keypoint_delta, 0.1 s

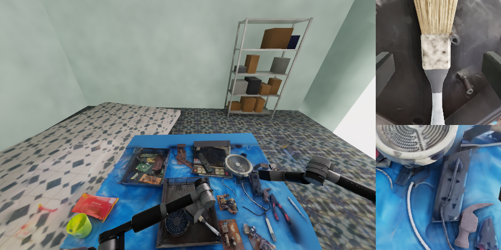R 437 615 460, 1 77 64, 100 1 -2, 82. L 67 758 317, 5 100 5, 67 -7 74, 57. Base. Camera 820, 0 53 85, 100 0 0

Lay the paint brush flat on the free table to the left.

R500500500500500500500500500 L500505501491501489510499510 B500500500
